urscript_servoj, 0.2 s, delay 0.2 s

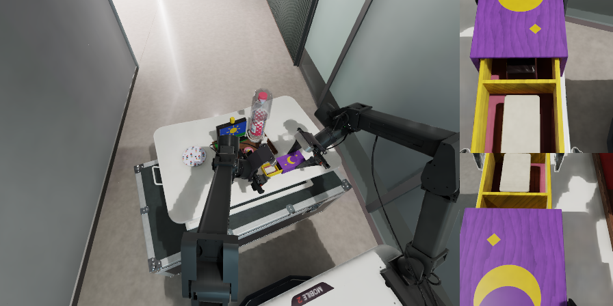R joints 4 120 97 -59 -49 -82, 413 -141 103, 0 76 -65, 100 -1 -1, 53. L joints -26 126 103 -40 44 54, 413 -23 97, -2 -77 -64, -100 1 2, 53. Camera 142 209 709, 52 -20 -83, -37 -93 0
servoj([0.0682, 2.0937, 1.6890, -1.0358, -0.8562, -1.4337]) # right
rq_move(100) # right
servoj([-0.4459, 2.1915, 1.7966, -0.7011, 0.7647, 0.9512]) # left
rq_move(100) # left

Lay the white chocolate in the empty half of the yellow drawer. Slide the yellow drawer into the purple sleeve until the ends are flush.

rq_move(219) # right
servoj([-0.3852, 2.1617, 1.7659, -0.7507, 0.7851, 1.0333]) # left
rq_move(109) # left
